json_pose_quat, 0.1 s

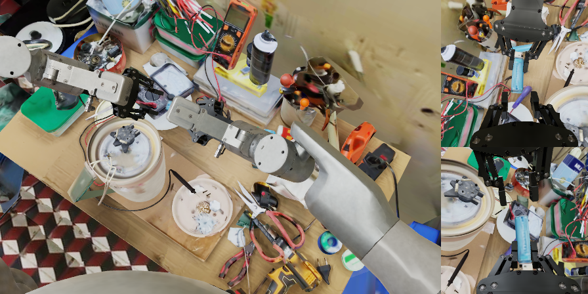R 413 267 261, 16 85 -51, 90 9 44, 18. L 379 332 297, 49 -58 -66, -87 -24 -44, 31. Camera 126 11 937, 35 23 -91, 55 -84 0
{"right": {"position": [0.413, 0.267, 0.261], "rotation": [0.205, -0.501, -0.710, -0.452], "gripper": 0.018}, "left": {"position": [0.379, 0.332, 0.297], "rotation": [0.051, 0.669, -0.616, 0.412], "gripper": 0.031}}

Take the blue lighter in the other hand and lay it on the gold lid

{"right": {"position": [0.412, 0.268, 0.263], "rotation": [0.203, -0.485, -0.717, -0.457], "gripper": 0.010}, "left": {"position": [0.380, 0.328, 0.292], "rotation": [0.052, 0.665, -0.617, 0.417], "gripper": 0.032}}
